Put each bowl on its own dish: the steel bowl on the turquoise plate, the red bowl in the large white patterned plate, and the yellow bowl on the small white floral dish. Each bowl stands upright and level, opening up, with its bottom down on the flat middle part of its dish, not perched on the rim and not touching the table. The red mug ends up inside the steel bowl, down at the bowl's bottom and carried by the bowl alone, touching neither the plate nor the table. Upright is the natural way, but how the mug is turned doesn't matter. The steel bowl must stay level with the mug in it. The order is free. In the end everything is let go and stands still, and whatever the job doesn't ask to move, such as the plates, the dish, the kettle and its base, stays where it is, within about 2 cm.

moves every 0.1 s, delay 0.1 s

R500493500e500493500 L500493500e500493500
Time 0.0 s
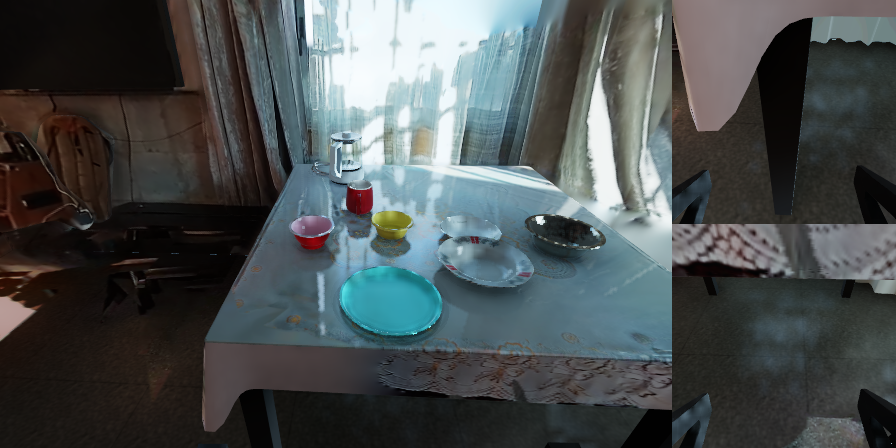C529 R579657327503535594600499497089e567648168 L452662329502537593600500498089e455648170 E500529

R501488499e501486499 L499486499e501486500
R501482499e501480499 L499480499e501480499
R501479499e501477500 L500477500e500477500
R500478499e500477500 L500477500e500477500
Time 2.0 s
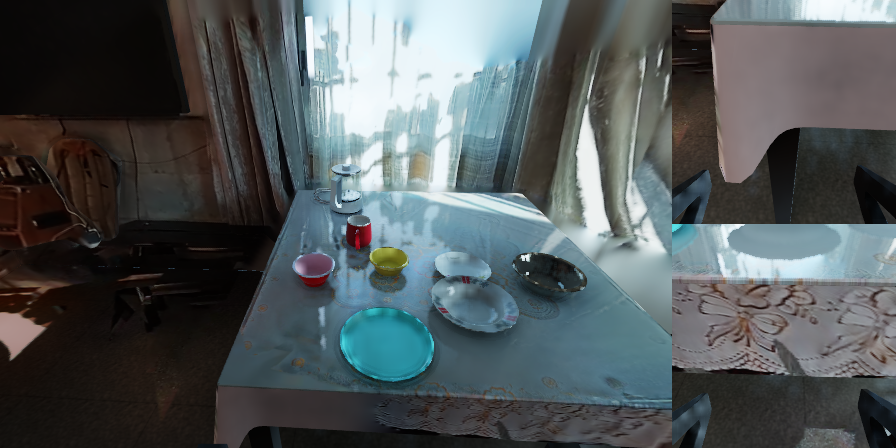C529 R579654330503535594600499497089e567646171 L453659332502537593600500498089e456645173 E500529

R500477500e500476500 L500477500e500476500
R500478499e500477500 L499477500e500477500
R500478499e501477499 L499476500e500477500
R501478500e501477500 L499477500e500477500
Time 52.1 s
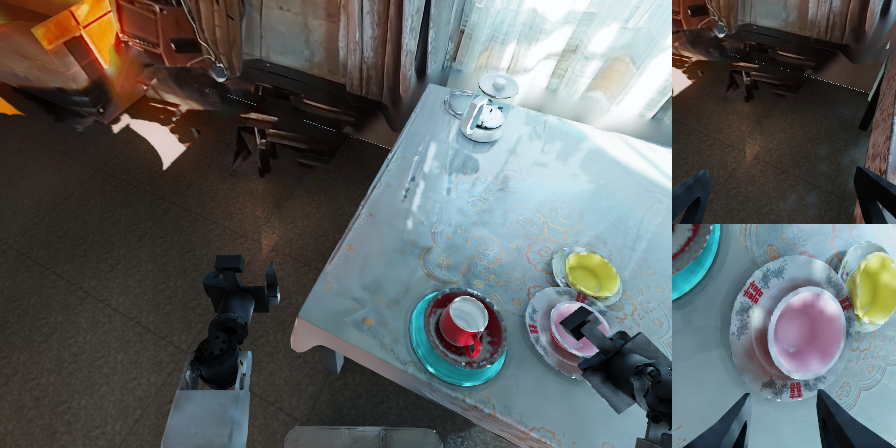C558 R604651281520586547575455549039e566637155 L450656327501537593600500499089e454643168 E500557

hold
hold
hold
hold
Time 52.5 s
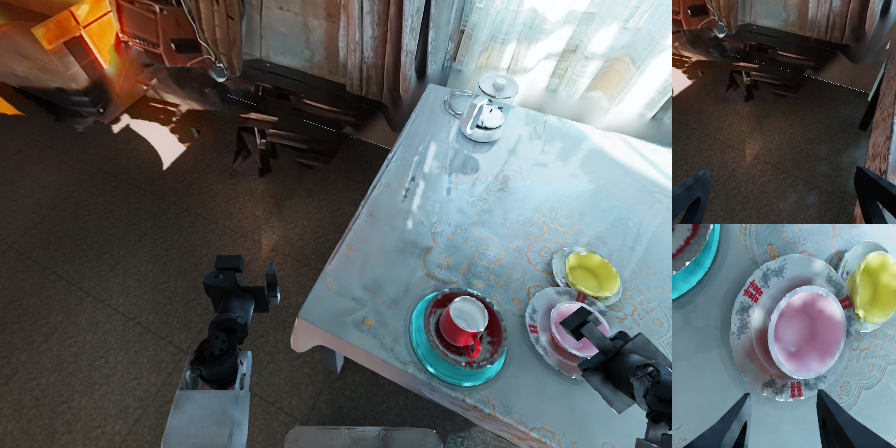C558 R604652281521586547575455549039e566637155 L450656327501537593600500499089e454643168 E500557

hold
hold
hold
hold
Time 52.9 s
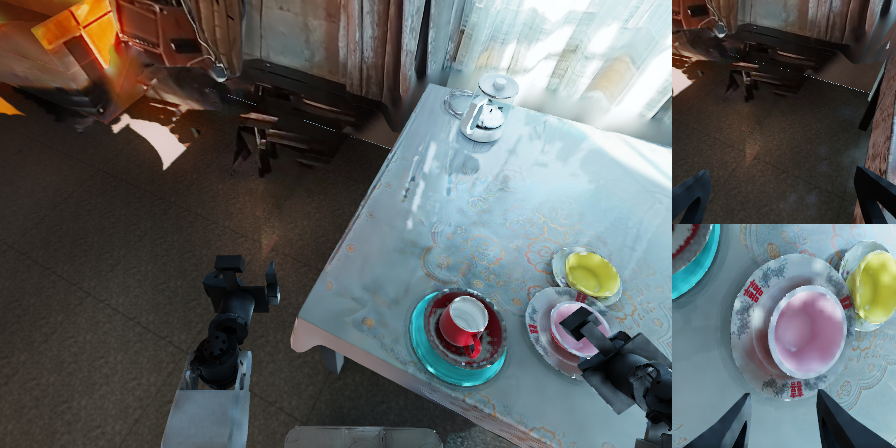C558 R604652281521586547575455549039e566637155 L450656327501537593600500499089e454643168 E500557

hold
hold
hold
hold
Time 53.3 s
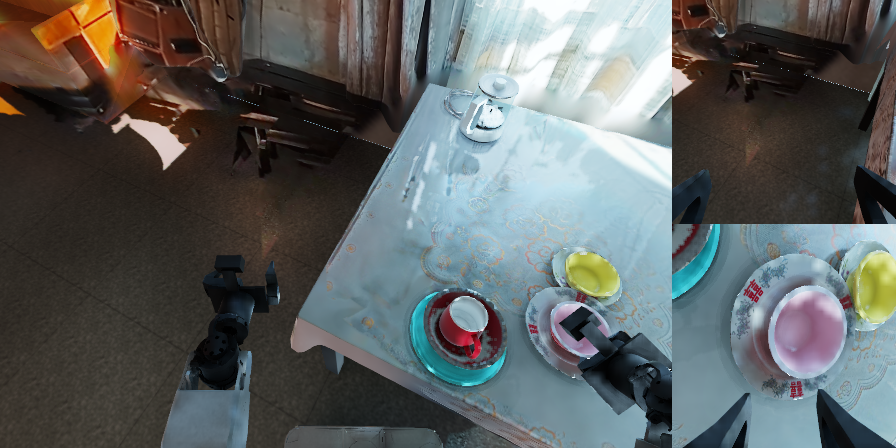C558 R604652281521586547575455549039e566637155 L450656327501537593600500499089e454643168 E500557

done
